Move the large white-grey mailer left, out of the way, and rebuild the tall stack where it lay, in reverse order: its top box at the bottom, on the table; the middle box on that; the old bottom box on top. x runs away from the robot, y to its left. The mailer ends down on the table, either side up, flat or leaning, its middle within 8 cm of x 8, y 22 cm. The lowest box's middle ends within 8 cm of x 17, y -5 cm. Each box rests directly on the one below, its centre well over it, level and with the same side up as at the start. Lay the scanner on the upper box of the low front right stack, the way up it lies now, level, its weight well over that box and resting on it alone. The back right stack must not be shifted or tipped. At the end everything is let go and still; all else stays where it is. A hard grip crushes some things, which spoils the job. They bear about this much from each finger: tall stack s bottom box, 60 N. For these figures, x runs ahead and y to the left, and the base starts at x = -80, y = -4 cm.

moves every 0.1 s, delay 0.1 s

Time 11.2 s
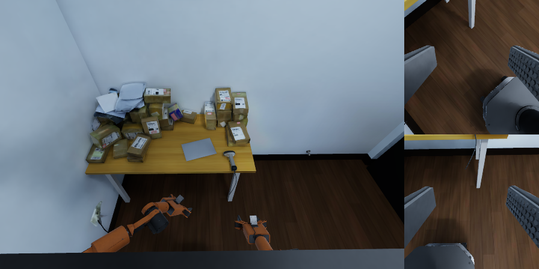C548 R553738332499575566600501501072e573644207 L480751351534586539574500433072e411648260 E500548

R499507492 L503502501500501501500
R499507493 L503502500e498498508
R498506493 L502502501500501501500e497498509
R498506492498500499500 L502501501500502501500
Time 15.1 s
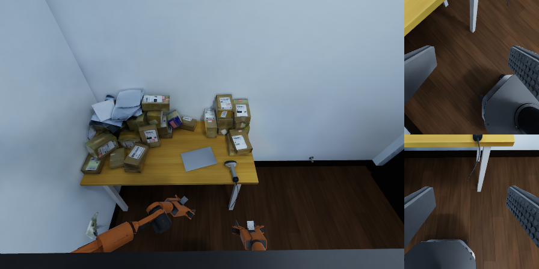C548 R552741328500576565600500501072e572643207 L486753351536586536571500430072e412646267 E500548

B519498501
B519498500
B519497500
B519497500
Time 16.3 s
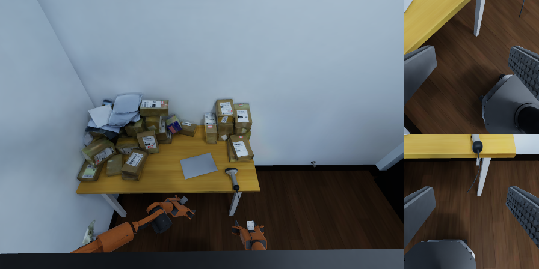C548 R546740329499576565600500501072e567642208 L480752351535586536572500430072e407645267 E500548

B519498500
B519498500
B519498501
B519498501
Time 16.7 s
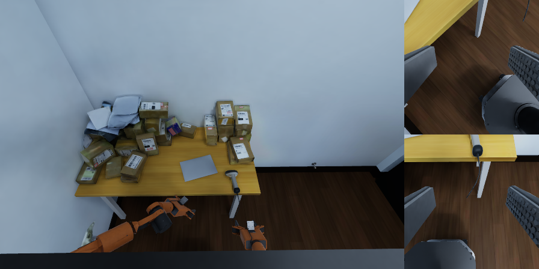C548 R552742330499576565600500501072e573643209 L486753352535586536572500430072e413647268 E500548

B519498500
B519498500
B519498501
B520498500
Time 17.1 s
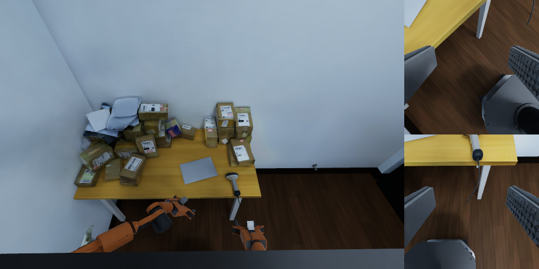C549 R545746327499576565600500501072e566648206 L479758349535586536572500430072e406651265 E500548

B520498500
B520497500
B519497500
B519497501
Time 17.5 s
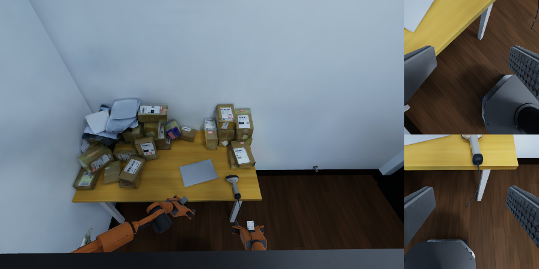C548 R552741325499576565600500501072e573642204 L486752348535586536572500430072e413646264 E500548

B519498501
B519498500
B519498500
B519498500
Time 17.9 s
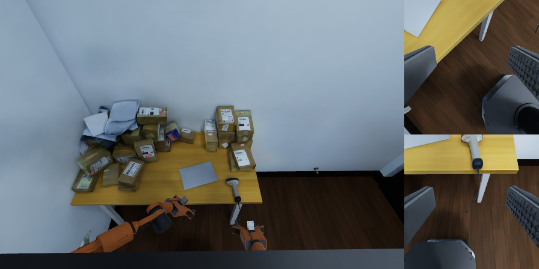C549 R553742326499576565600500502072e574644205 L487754349535586536572500430072e414647264 E500548

B519498500
B519498501
B519498501
B519498500
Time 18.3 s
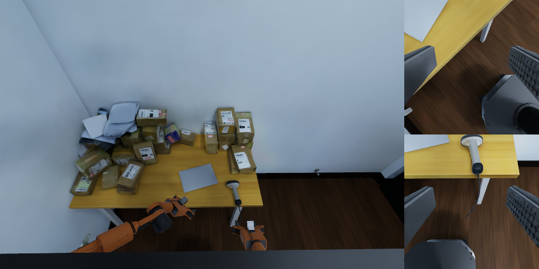C548 R555741328499576565600500501072e575643207 L488753351535586536571500430072e415646267 E500548

B519498500
B519498500
B519498500
B519498501
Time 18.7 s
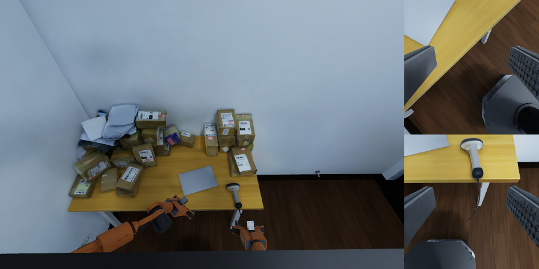C549 R550742326499576565600500502072e572643205 L484753348535586536572500431072e412646263 E500548

B519498501
B519498500
B519498500
B519497500
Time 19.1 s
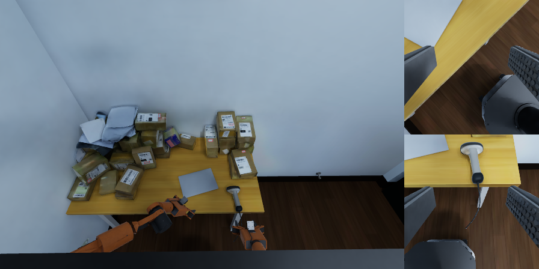C548 R554742327499576565600500502072e576644207 L488753350535586536572500431072e415647265 E500548

B519497500
B519497500
B519498501
B519498500
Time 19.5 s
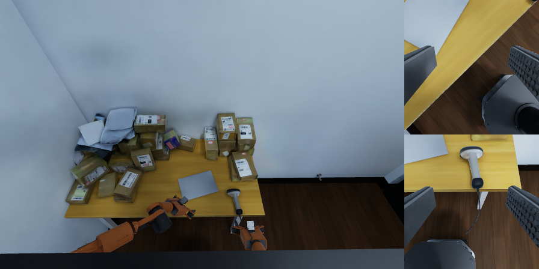C548 R553740331500576565600500500072e573641209 L487751354536586535571500429072e413644271 E500548

B520498500
B520498500
B520498500
B519498501
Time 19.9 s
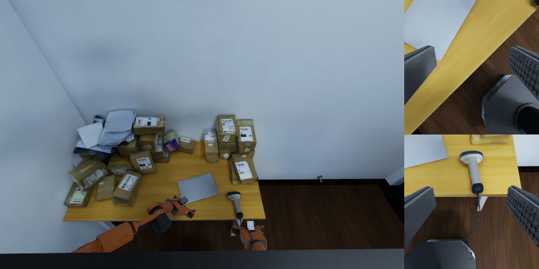C549 R551741327499576565600500501072e572643206 L485753349535586536572500430072e412646265 E500548

B519498501
B519498500
B519498500
B519498500
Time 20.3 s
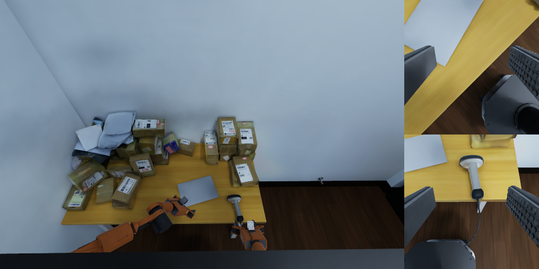C547 R557742333498576565600500503072e580643212 L491753355535586536573500431072e419647269 E500548

B519498501
B519498500
B519498500
B519498501
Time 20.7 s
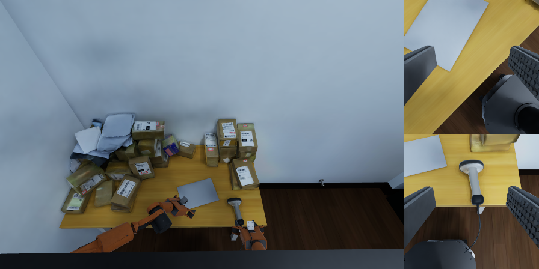C548 R547741329499576565600500502072e568643208 L480753351535586536572500431072e408646267 E500548

B519498501
B519498500
B519497500
B519497500
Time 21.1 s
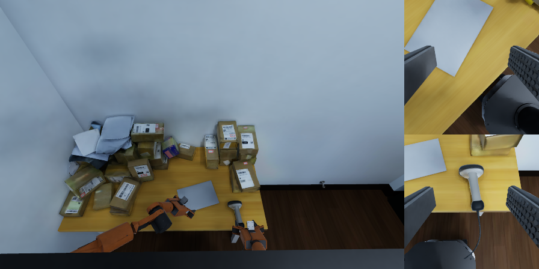C548 R546741329500576565600500501072e566643208 L480753352536586535571500430072e406646269 E500548

B519497500
B519498500
B519498500
B519498501
